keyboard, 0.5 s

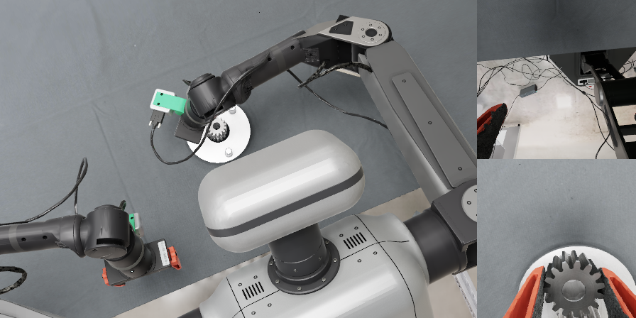R -96 1255 306, -24 97 8, 30 0 95, 42. L -159 1150 -2, 15 96 -25, 95 -7 30, 97. Camera 1316, 0 98 18, 100 0 0

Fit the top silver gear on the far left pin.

R> f3 x14
